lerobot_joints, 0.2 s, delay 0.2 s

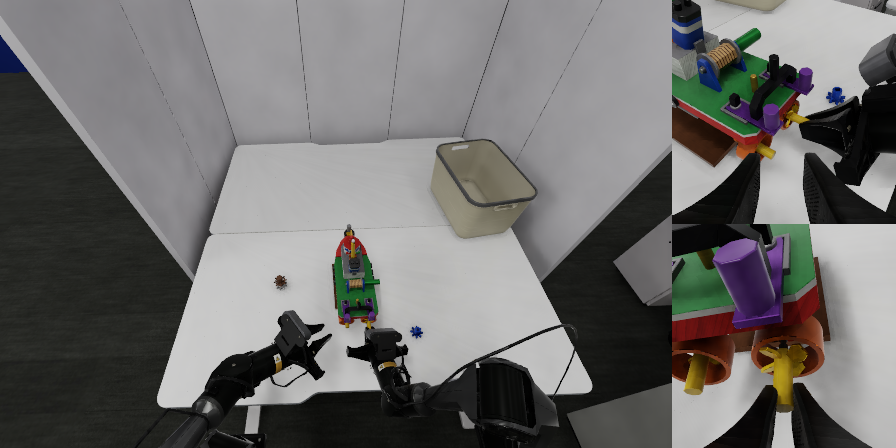R joints 72 114 -42 77 -53 -10, 269 -14 84, 86 17 -47, 6 -97 -24, 10. L joints -17 62 -20 84 -32 -65, 226 112 200, 52 -72 -46, -82 -58 -1, 26. Camera -45 70 929, 65 0 -76, -3 -100 -3
{"right_j1.pos": 72.2, "right_j2.pos": 113.9, "right_j3.pos": -41.6, "right_j4.pos": 76.6, "right_j5.pos": -53.3, "right_j6.pos": -9.8, "right_grip.pos": 10, "left_j1.pos": -16.9, "left_j2.pos": 61.6, "left_j3.pos": -20.2, "left_j4.pos": 84.5, "left_j5.pos": -32.3, "left_j6.pos": -65.4, "left_grip.pos": 26}

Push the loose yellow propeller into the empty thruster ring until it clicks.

{"right_j1.pos": 72.0, "right_j2.pos": 114.0, "right_j3.pos": -41.6, "right_j4.pos": 77.4, "right_j5.pos": -53.2, "right_j6.pos": -9.8, "right_grip.pos": 0, "left_j1.pos": -16.9, "left_j2.pos": 61.6, "left_j3.pos": -20.2, "left_j4.pos": 84.5, "left_j5.pos": -32.3, "left_j6.pos": -65.4, "left_grip.pos": 26}
